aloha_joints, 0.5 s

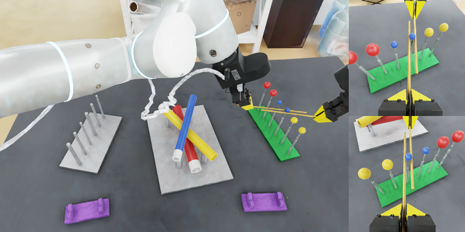R joints 18 -16 -17 118 -16 47 -66, 588 -358 109, 10 49 -86, 98 -21 -1, 3. L joints -9 -75 -11 62 29 31 67, 636 -180 111, -10 -50 -86, -98 20 0, 4. Camera 183 23 592, 66 -1 -75, -2 -100 -1
[-0.157, -1.302, -0.184, 1.076, 0.499, 0.548, 1.164, 0.04, 0.306, -0.273, -0.296, 2.061, -0.282, 0.814, -1.152, 0.04]

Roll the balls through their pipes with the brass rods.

[-0.152, -1.300, -0.183, 1.084, 0.501, 0.554, 1.165, 0.00, 0.306, -0.277, -0.296, 2.061, -0.281, 0.819, -1.152, 0.00]
